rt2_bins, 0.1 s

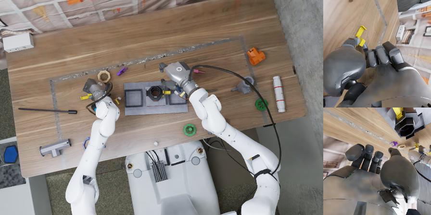R 617 -53 221, 22 33 -92, -97 15 -18, 25, tips -47 -141 238, -46 -176 237, -11 -127 172, 11 -127 167, 23 -134 139. L 647 311 30, -4 76 -65, 100 6 1, 8, tips -65 155 216, -67 172 218, -32 148 127, -13 151 125, 2 166 111. Camera 290 20 1384, 16 -3 -99, -21 -98 0

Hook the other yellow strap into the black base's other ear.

0 128 128 128 128 128 128 184 128 128 128 128 127 128 128 128 128 128 128 128 128 128 128 129 129 129 128 128 128 255 128 128 128 128 128 128 128 128 128 128 128 128 128 128 128
